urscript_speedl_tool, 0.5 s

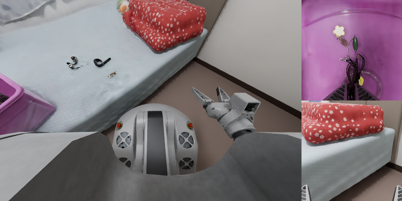R 282 361 252, 0 34 94, 100 -1 0, 119. L -733 428 180, -10 99 5, -46 0 -89, 8. Base. Head 0 62. Camera 482, 0 89 46, 100 0 0

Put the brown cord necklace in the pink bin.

speedl(in_tool([0.000, 0.000, 0.000, 0.00, 0.00, 0.00]), a=5) # right
rq_move(2) # right
speedl(in_tool([-0.005, 0.000, 0.014, 0.01, 0.01, 0.01]), a=5) # left
rq_move(194) # left
set_base([0.000, 0.000, 0.000])
set_head([0.00, 0.00])
